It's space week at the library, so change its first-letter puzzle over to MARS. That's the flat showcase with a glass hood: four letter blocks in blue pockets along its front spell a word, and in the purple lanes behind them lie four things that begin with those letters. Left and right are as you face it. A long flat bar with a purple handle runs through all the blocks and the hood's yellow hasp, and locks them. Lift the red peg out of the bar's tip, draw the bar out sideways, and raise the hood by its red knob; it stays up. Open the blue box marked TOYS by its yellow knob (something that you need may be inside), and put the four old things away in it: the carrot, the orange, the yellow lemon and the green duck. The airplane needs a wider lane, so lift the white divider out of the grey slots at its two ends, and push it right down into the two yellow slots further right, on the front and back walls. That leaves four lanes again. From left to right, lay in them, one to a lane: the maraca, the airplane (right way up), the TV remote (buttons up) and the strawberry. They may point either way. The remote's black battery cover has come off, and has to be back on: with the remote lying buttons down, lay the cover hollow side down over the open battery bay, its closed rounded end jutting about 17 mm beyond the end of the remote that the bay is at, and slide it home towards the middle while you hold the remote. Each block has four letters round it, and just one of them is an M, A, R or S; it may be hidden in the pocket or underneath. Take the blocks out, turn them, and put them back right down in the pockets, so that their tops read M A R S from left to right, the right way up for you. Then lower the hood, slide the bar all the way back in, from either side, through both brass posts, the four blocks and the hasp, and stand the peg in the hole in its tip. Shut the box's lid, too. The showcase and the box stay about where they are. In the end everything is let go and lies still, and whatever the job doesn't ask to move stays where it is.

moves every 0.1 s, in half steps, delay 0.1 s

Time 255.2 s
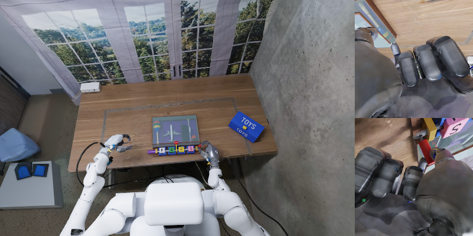C559 R537819383443567548435499424013e593766247 L425790376539591515464500593032e387751241

R498522500
R498514502
R498506500
R500504500
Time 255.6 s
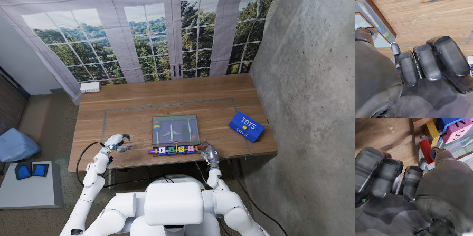C559 R537822383443567548435500424013e592766247 L425790376539591515464500593032e387751241

R500504500
R500504500
R500504500
R500504500
R500504500
R500504500
R500504500
R500504500
R500504498
R500504498
R500504500500502502519
R500504498500500502519
R500504498500500500513
hold
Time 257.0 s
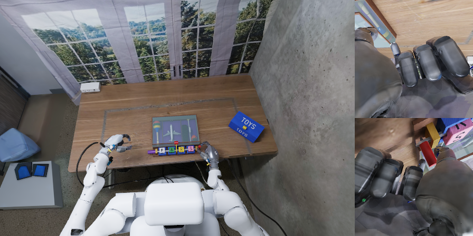C559 R537823383443566548435499424026e592767247 L425790376539591515464500593032e387751241

hold
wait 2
R506480494
R513462487
R533438485
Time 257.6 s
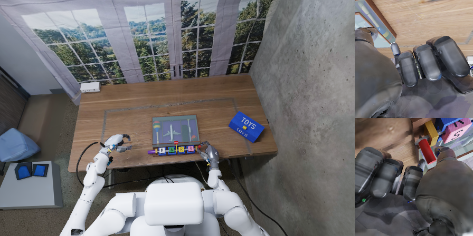C559 R537820382443566548435499424027e593765246 L425790376539591515464500593032e387751241

R547424484
R561412489
R566412493
R558430497
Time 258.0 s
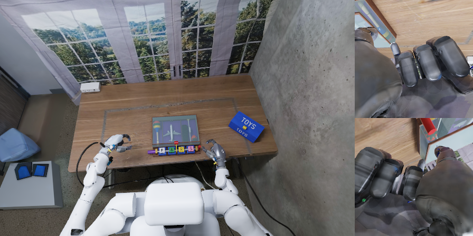C559 R546805380442566548435498424027e598757240 L425790376539591515464500593032e387751241

R546448498
R526474497
R512490499
hold
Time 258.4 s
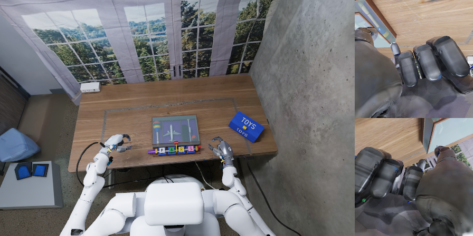C559 R553796380443566548435500424027e600751236 L425790376539591515464500593032e387751241

hold
hold
hold
hold
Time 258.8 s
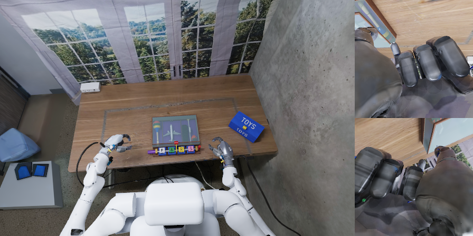C559 R553796379443566548435499424027e600751236 L425790376539591515464500593032e387751241

hold
hold
hold
hold
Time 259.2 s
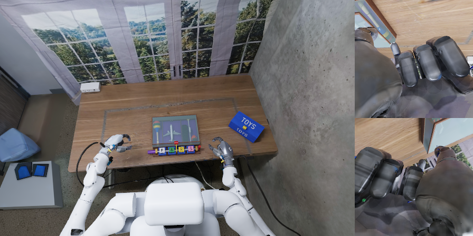C559 R553796380443566548435499424027e600751236 L425790376539591515464500593032e387751241

hold
hold
hold
hold
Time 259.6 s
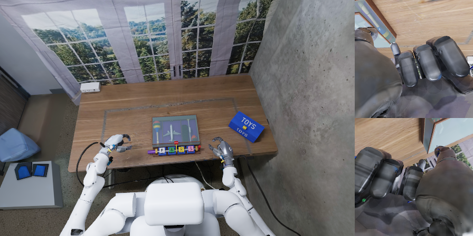C559 R553796380443566548435499424027e600751236 L425790376539591515464500593032e387751241

done
